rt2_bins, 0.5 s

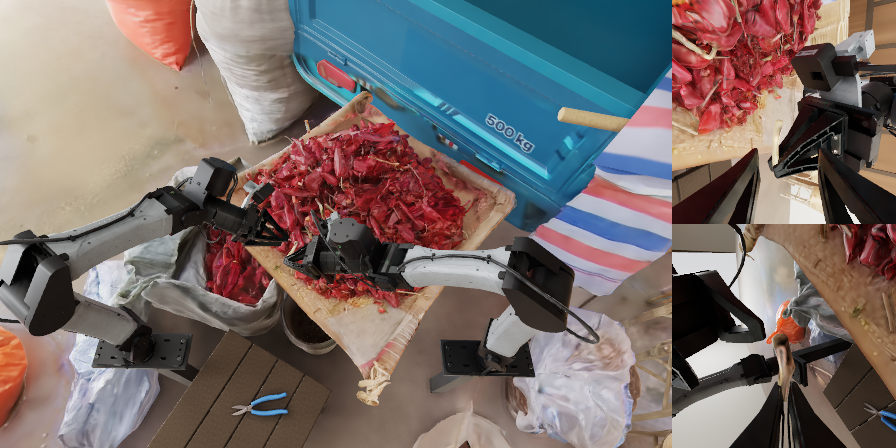R 162 59 645, 16 88 -44, -9 -43 -90, 7. L 202 85 671, -16 -88 -45, -22 -42 88, 44. Camera -193 -25 1428, 50 -1 -87, 2 -100 3

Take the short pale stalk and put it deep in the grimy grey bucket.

0 128 128 128 128 128 128 245 126 115 121 128 126 126 141
